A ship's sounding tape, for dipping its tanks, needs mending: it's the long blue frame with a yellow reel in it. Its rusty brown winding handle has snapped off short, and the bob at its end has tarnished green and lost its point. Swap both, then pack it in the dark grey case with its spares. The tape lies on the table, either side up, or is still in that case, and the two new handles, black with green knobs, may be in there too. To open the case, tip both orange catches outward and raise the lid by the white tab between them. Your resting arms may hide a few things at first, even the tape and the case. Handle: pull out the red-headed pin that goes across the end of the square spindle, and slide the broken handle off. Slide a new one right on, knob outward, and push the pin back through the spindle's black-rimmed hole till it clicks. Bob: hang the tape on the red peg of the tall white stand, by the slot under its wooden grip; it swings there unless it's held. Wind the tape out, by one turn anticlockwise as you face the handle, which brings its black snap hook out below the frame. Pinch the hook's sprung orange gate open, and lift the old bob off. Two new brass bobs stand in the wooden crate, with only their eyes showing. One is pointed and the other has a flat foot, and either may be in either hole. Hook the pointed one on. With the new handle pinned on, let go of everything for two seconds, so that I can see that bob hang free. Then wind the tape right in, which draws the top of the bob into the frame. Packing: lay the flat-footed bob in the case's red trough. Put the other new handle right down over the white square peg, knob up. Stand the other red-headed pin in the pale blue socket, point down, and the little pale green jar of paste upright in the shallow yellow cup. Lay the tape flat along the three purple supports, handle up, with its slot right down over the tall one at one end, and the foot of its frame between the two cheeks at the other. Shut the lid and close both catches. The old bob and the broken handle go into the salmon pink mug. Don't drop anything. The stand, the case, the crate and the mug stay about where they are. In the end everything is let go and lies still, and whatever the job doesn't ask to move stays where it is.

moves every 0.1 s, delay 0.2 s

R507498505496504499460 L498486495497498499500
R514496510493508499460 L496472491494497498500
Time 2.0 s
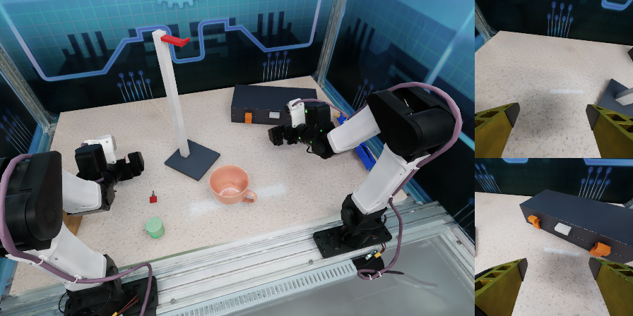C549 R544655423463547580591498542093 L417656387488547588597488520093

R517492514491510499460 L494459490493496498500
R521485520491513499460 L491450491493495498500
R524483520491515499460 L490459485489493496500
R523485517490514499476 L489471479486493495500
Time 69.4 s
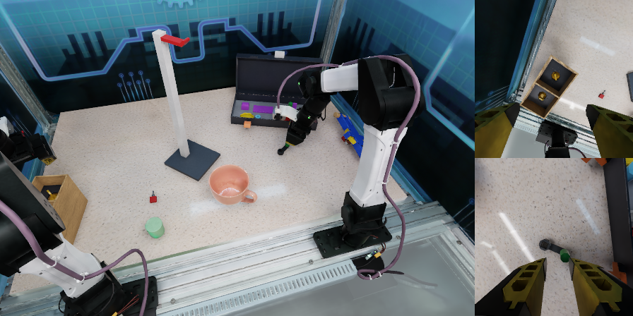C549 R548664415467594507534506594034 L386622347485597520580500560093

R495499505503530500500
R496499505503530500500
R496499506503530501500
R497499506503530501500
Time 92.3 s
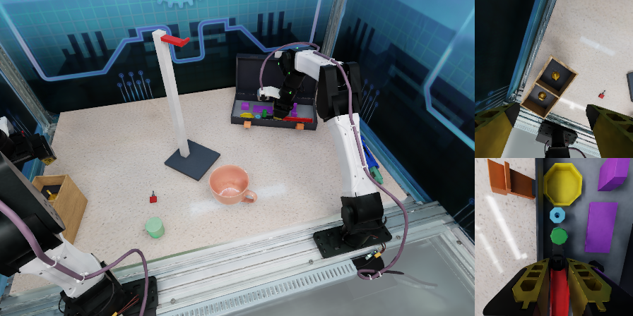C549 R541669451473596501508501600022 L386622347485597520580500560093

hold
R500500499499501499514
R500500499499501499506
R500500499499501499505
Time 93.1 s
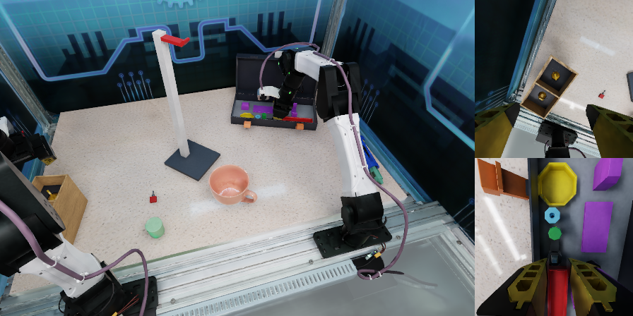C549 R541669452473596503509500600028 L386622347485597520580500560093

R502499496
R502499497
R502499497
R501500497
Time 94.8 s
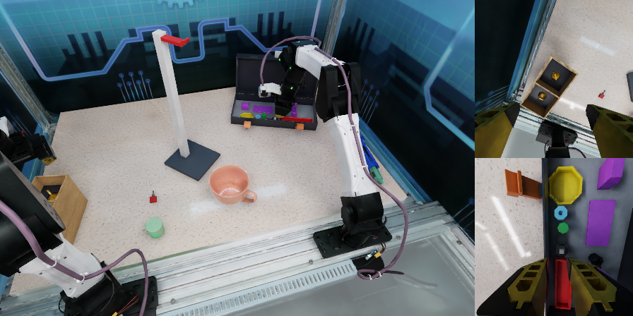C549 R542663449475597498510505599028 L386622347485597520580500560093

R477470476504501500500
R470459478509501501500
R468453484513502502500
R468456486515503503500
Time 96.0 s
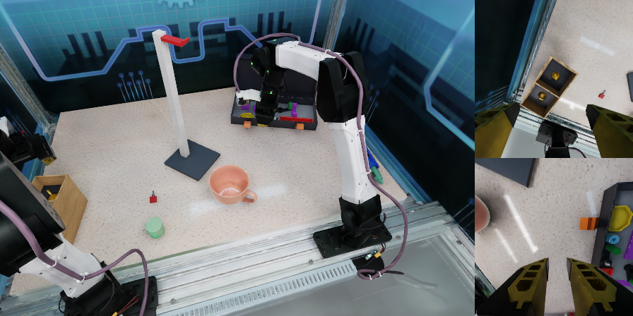C549 R523651421483598493510509599028 L386622347485597520580500560093

R469474495514503507500
R465474494514503508500
R465475493514504509500
R463476486514505508500
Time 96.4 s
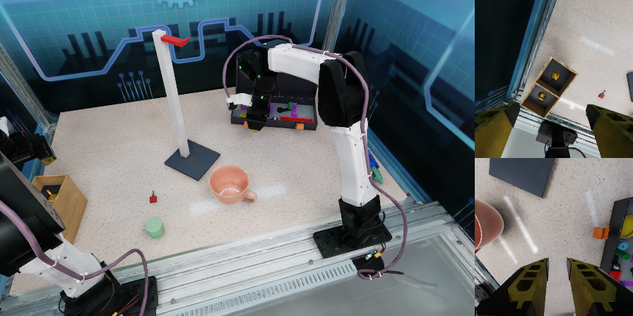C549 R517650413485599495512507599028 L386622347485597520580500560093

R467475492514503509500
R465474493514504510500
R465475492513505511500
R462477486513505511500
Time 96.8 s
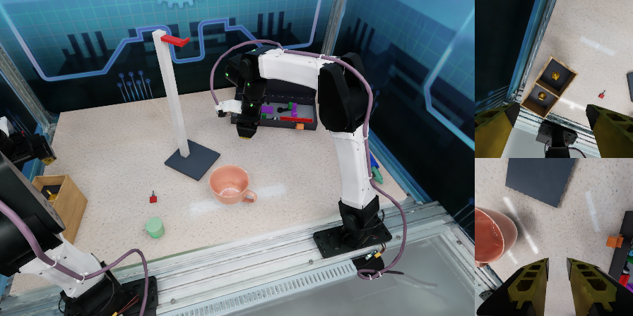C549 R510649404486599497513505599028 L386622347485597520580500560093

R466476491513503511500
R464476489512503512500
R464476489512505513500
R461478483512505513500
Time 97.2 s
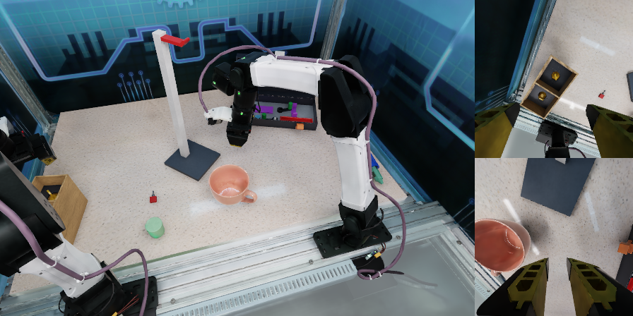C549 R504648396487599500515502599028 L386622347485597520580500560093

R465477489512504513500
R463477489511504514500
R462477488511505515500
R459478482511505515500
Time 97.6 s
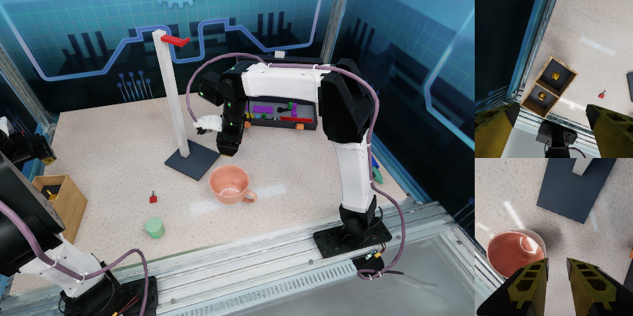C549 R497649387486599502516500599028 L386622347485597520580500560093

R463477487510504515500
R462477486509504516500
R462478485509505517500
R459480479509505517500
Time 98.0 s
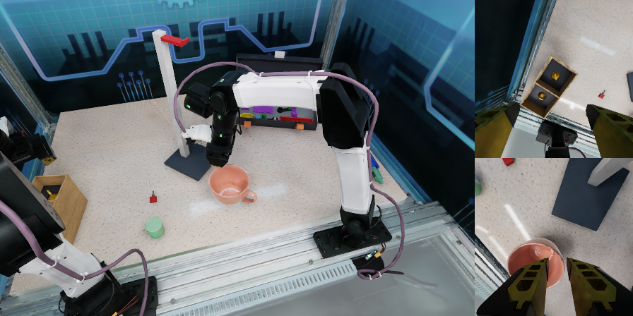C549 R491649378486599505517498598028 L386622347485597520580500560093

R463478484509504517500
R461478483508504518500
R460479484507505519500
R456480478507505519500
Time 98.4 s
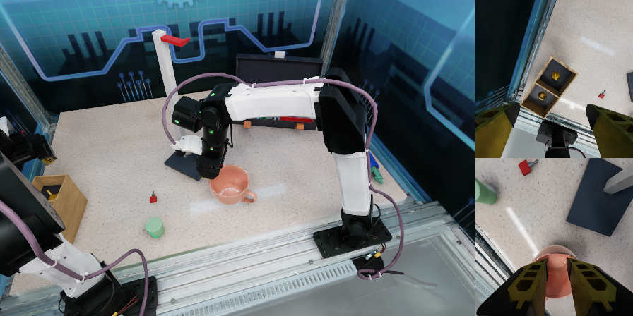C549 R485651369484598507519496598028 L386622347485597520580500560093

R461479483507504518500
R460482481506504518500
R460486481505505518500
R457489476504506518500
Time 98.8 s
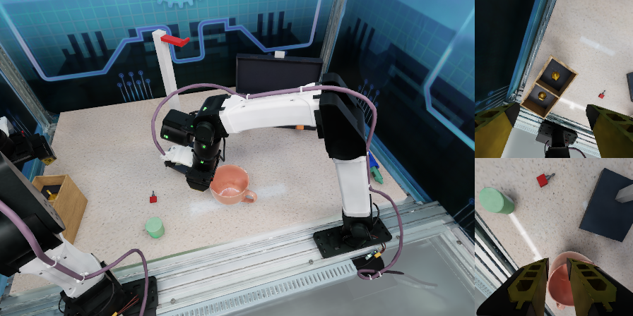C549 R479651360480598509521495598028 L386622347485597520580500560093

R461490481504504517500
R459495480503504517500
R457500480502505517500
R455504477502505516500
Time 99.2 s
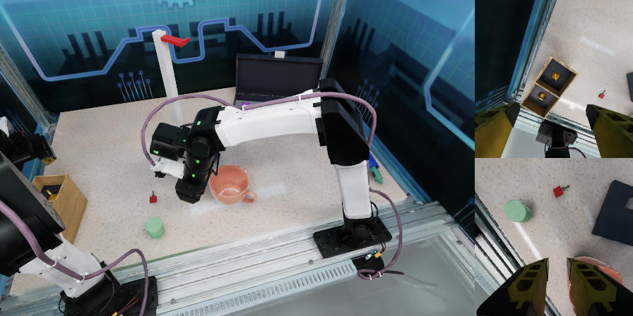C549 R474650351475596511523495597028 L386622347485597520580500560093

R459501480502504516500
R460498484501504516500
R460494490501504517500
R460494490502504517500
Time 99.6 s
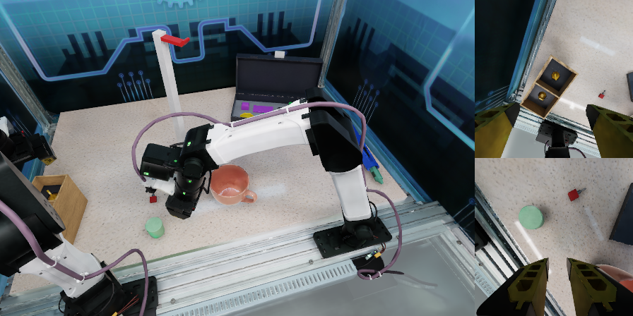C549 R468656342472595511526496597028 L386622347485597520580500560093

R461493489502503516500
R462490490502502516500
R463487493501502516500
R463484496501502517500
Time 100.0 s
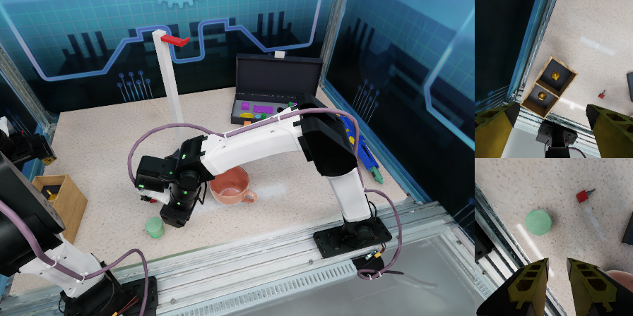C549 R465659339471595512527497596028 L386622347485597520580500560093

R463483495501502517500
R462482494501502518500
R462483493502501517500
R464482495502501517500
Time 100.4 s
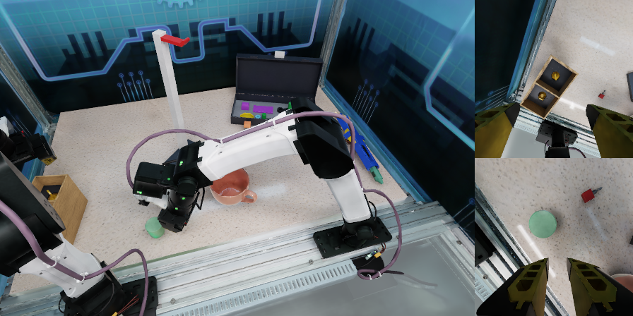C549 R464661338471595511529497596028 L386622347485597520580500560093

R466481498502501516500
R467479499501501516500
R468479500501501516500
R468479500501501516500
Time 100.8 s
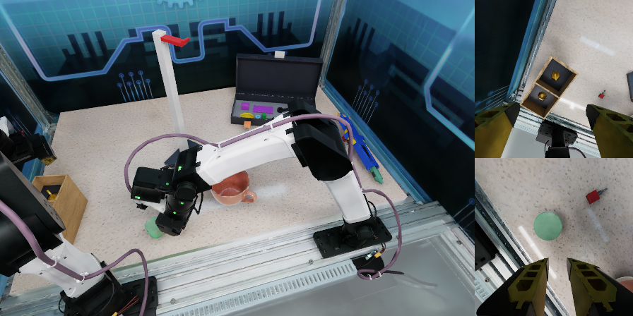C549 R463662336469595512529498596028 L386622347485597520580500560093

R468479500502501515500
R470480500502501514500
R475483500501500512500
R482489499500500509500
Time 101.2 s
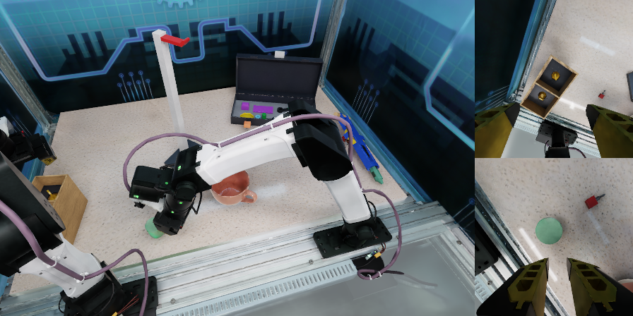C549 R460660336466593512530498595028 L386622347485597520580500560093

R489494500500500506500
R493496500500500504500
R496498500
hold
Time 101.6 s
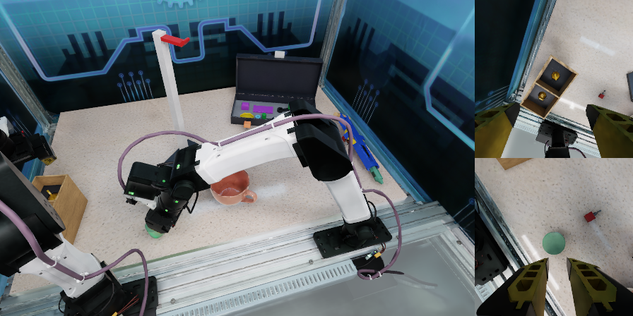C549 R455657336458590513530500595028 L386622347485597520580500560093

hold
hold
R502501500
R502501500
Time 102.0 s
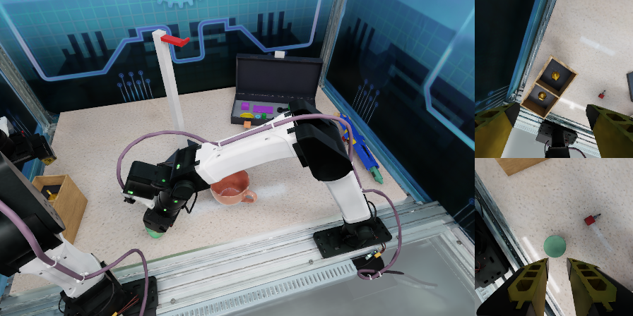C549 R454657336457589513530501595028 L386622347485597520580500560093

R502501500
R502501500
R502501500
R502501500
R502501500
R499506500500500499538
R496511500500500499538
R493516500500500499520
R490520499
R488519500
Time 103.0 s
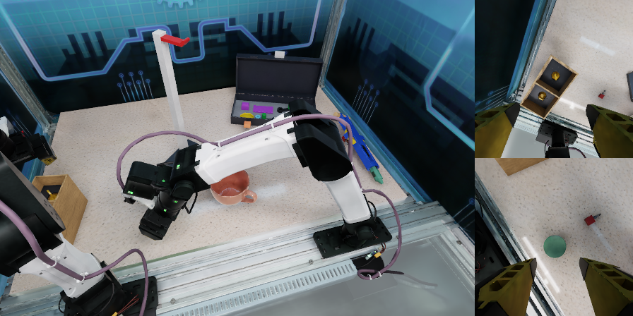C549 R454658336457589513530500595065 L386622347485597520580500560093

R487515501
R487507501
R486503502500500503500
R486502502500500503500
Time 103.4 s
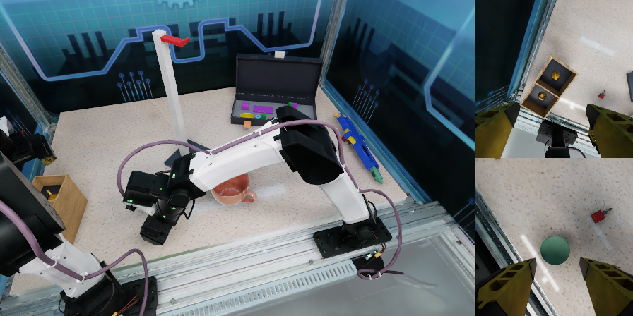C549 R453665336460591513530499595066 L386622347485597520580500560093

R487503503500500503500
R488506503
R489507503
R489507504
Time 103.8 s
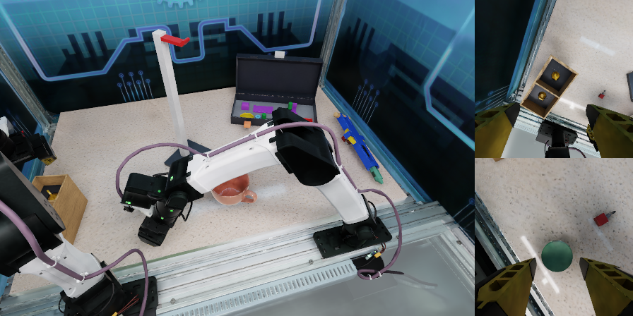C549 R451666336459590513530500595066 L386622347485597520580500560093

R490504504
R490501503
R491499503
R491498503
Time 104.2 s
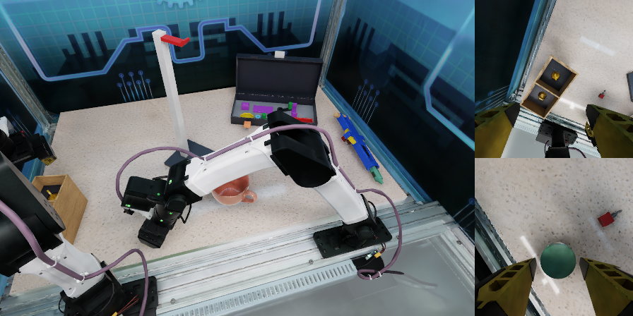C549 R451669336459590513530500595066 L386622347485597520580500560093

R492499503
R493499503
R494500502
R497500501
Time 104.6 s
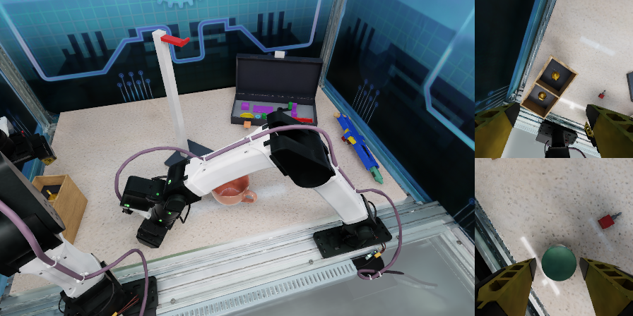C549 R449668336458590513530500595066 L386622347485597520580500560093

hold
hold
hold
R500500500500499500460
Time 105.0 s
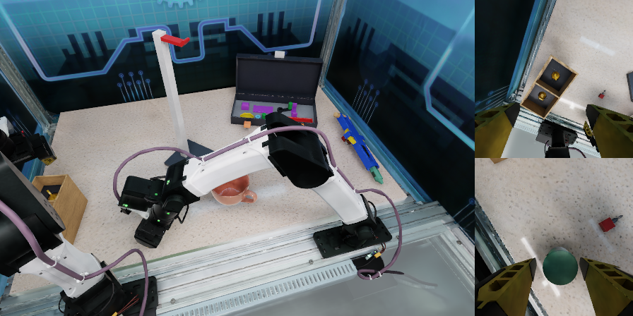C549 R448668336457589513530500595066 L386622347485597520580500560093

R500500500500499500460
R500500500500499500460
R500500500500500500460
R500500500500500500460
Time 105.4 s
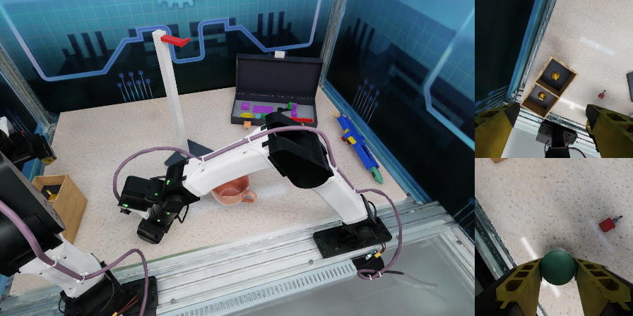C549 R448668336457589513530500596043 L386622347485597520580500560093

R500500500500500500460
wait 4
R500488500
R500475500
R501464500
R505458500
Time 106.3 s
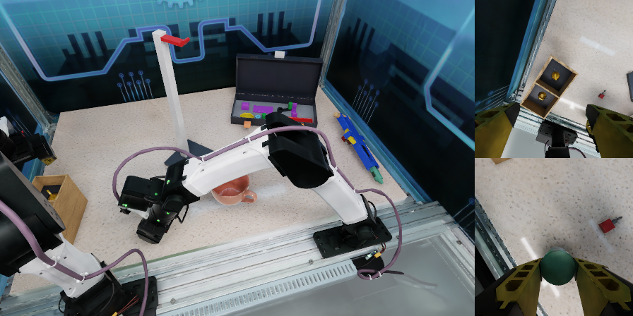C549 R448667336457589513529500596043 L386622347485597520580500560093

R510452499
R513445499500500497490
R522442507500503498490
R531442515500506498490
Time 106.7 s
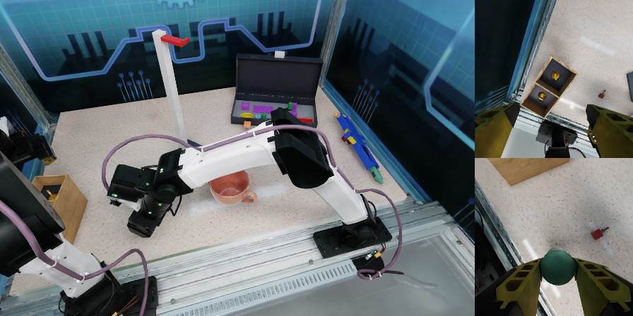C549 R445658336455588513529501596043 L386622347485597520580500560093

R541449524499509497490
R543453531500511499490
R544460533500513499490
R538473522500510498490
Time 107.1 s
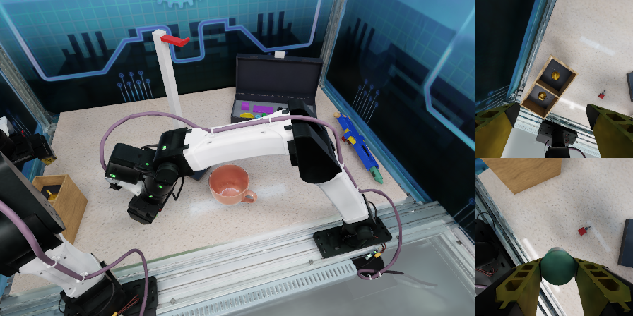C549 R449646340457589515532500595043 L386622347485597520580500560093

R539482522500511497490
R541487526500512496490
R546486533500514496490
R538483527500512498490
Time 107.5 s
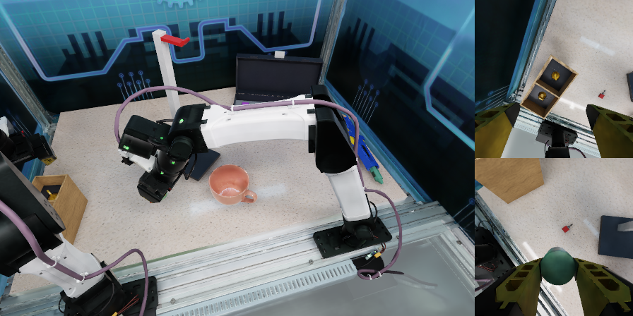C549 R456638348457588517540501592043 L386622347485597520580500560093

R537481527501512499490
R538482527501512499490
R543484532500514498490
R538486526500512498490
